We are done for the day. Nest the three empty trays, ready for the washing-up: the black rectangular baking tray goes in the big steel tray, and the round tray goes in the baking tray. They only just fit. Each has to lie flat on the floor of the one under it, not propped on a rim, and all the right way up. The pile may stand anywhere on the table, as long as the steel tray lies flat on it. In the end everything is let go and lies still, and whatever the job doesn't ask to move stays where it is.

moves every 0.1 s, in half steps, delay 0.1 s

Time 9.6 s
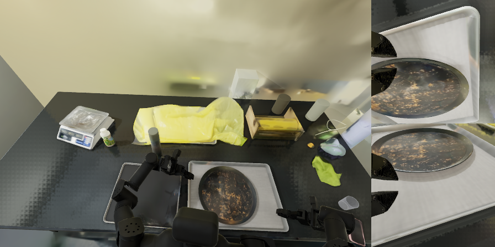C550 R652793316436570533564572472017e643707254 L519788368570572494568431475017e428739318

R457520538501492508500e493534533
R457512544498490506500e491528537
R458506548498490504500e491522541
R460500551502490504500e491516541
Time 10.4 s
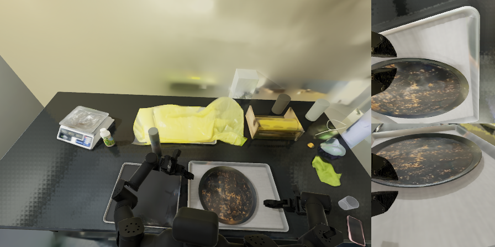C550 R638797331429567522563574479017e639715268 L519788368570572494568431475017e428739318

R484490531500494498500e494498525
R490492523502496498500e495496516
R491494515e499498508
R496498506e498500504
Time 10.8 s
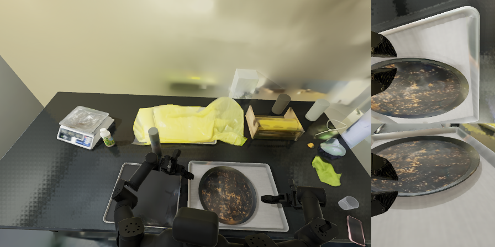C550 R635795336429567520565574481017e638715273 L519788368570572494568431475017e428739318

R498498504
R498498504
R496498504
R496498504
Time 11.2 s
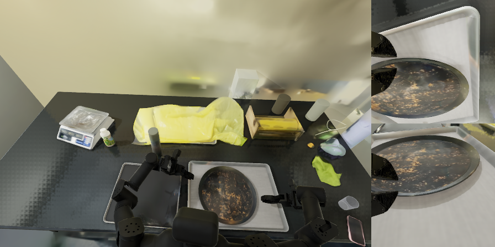C550 R635795336429567520565574481017e638715273 L519788368570572494568431475017e428739318

R498498504
hold
hold
hold
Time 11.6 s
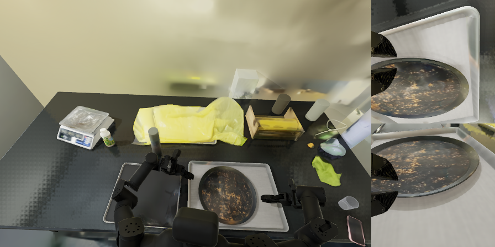C550 R635795336429567520565574482017e638715273 L519788368570571494568431475017e428739318

hold
R500502500 L502502500
R498504500 L504504500
R498506500 L504506500
R498506500 L504506498
R498506500 L504506498498500498500
R498506500 L504506498e496490506
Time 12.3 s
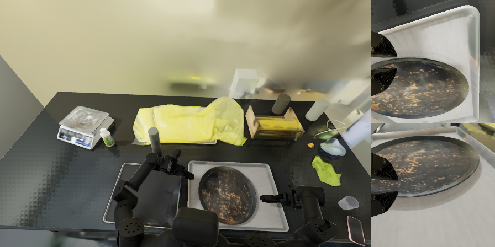C550 R634796336429567520565574482017e638715273 L520789368570571494568431475017e428739318

R498508500 L502508498e494488506
R500508500 L500508500
R500506500 L502506498
R498506498 L504504500498502500500
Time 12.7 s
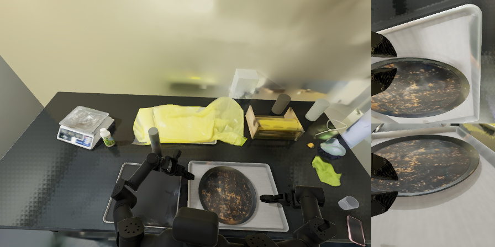C550 R634797337429567520565574482017e638716274 L520790368570571493568430476017e428738319

R498508498 L504504498
R498508498 L504506500
R498506500 L504506498
R500506500 L504506498
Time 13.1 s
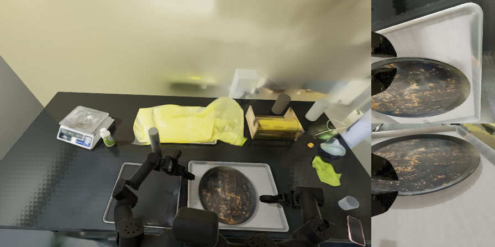C550 R633798337429567520565574482017e637716274 L521790368570571492567430476017e428738319

R498506500 L504508498e498492506
R498506498 L504508498498500500500e498490506
R498506498 L500506498
R498506500 L502504500
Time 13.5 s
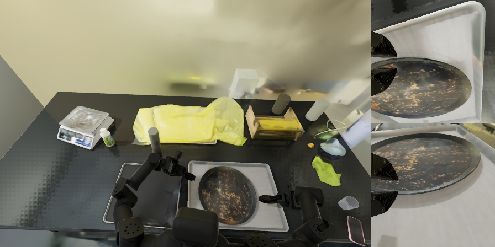C550 R633799337429567520565574481017e637717274 L521791368570571492567430476017e428737320

R498506500 L504506500
R498508500 L504506500498500500500
R500508500 L504506498
R498508500e500494506 L504506498
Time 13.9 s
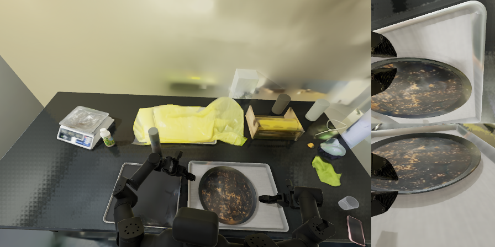C550 R633800337429567520565574482017e637717274 L522792368570570491567430477017e429737320

R498506498e500494506 L504506498
R506508494 L504506498498502500500e502492506
R504506498 L504508498e503490508
R502506498 L502506500
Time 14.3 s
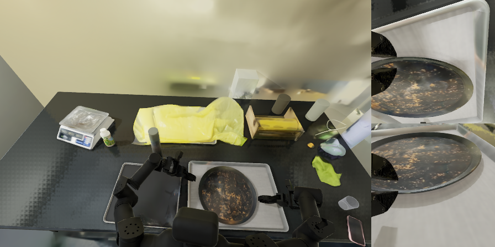C550 R632800337429567520565574482017e637716275 L523793367571570490567429477017e429737321

R500508498 L500506500
R500508498 L500506500498500500500
R498510498 L502506500
R498510496 L504506498
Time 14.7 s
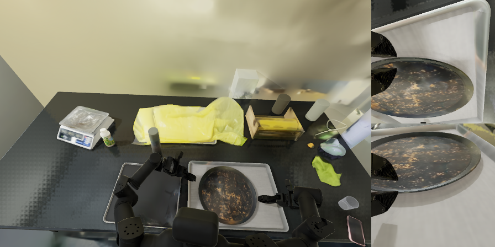C550 R632801337429567520565574482017e637717275 L523793367571570490567429478017e430736321

R498510496 L504506498
R500508498 L504506498
R498506500 L506506498498500500500
R498506498 L504508498
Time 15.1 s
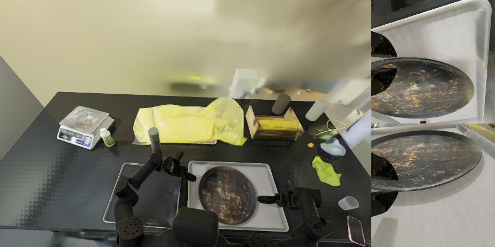C550 R632802337429567520565574482017e637717275 L524794367571570489567429478017e430737321

R498508498 L504506498
R498508498 L504506498498502500500
R498508498 L504508498e502492506
R500508498 L502506500
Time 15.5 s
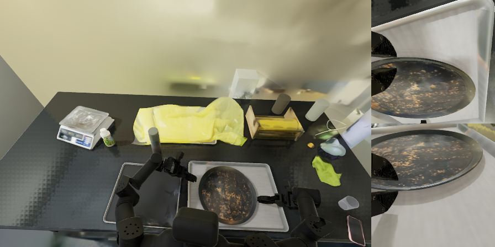C550 R631803337429567520565574482017e636718275 L525795367571569488566428478017e431737322

R500506500 L500506500
R498506500 L502504500
R498506500 L504506498498500498500
R500506498 L504506498
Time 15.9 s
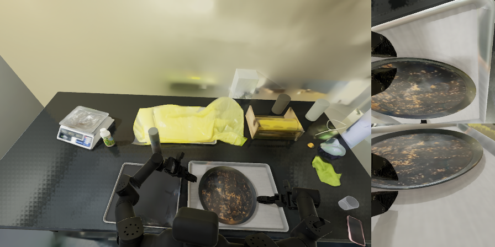C550 R631804337429567520565574482017e636718276 L525796367571569488566428479017e431736322

R500504498 L502506498
L502506498
L504508498
L504508496
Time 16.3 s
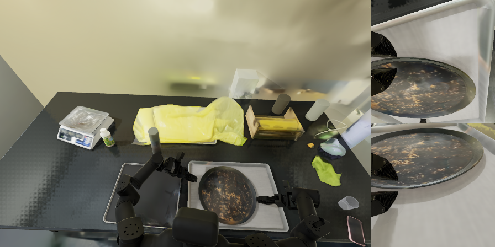C550 R631804337429567520565574482017e636718276 L525796367571569488566428479017e432736323

L504508496
L504508498498502500500
L506506498e507492507
L504506500
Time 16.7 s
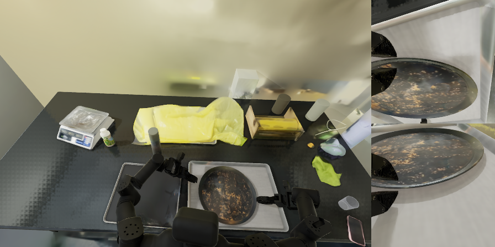C550 R631805337429567520565574482017e636718276 L526797366572569486566427479017e433736323

L500506498
L500506498
L502506498
L502506498498500500500
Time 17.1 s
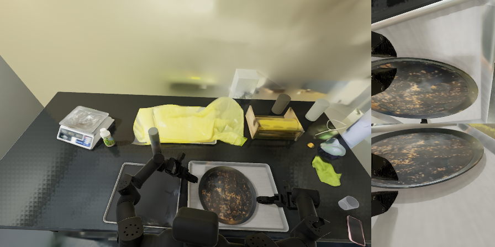C550 R631805337429567520565574482017e636718276 L527798366571569486566428479017e433735323

L504506498
L504508498
L504506498
L504506498498502500500
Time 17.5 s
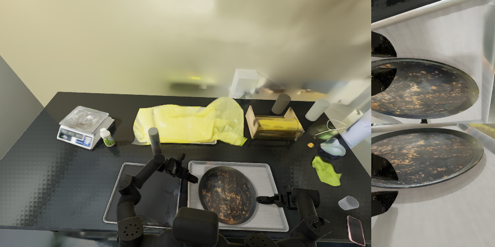C550 R631805337429567520565574482017e636718276 L527799366572568486566427480017e434736323

L504508498
L504506500
L502506500
L504506498
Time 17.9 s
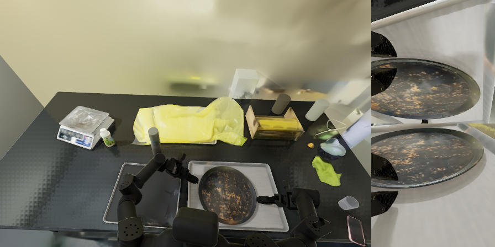C550 R631805337429567520565574482017e636718276 L528800366572568485565427480017e435735324

L504506498498500500500
L504506498
L504506498
L504506498
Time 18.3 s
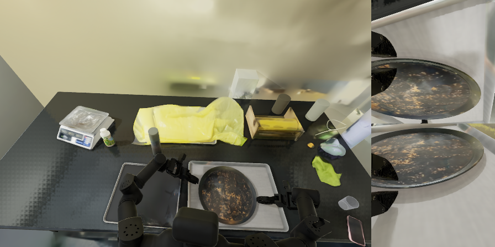C550 R631805337429567520565574482017e636718276 L528800365572568484565427481017e436736324

L504506498
L504506498498500500500e505492508
L504508498e507490507
L500508500
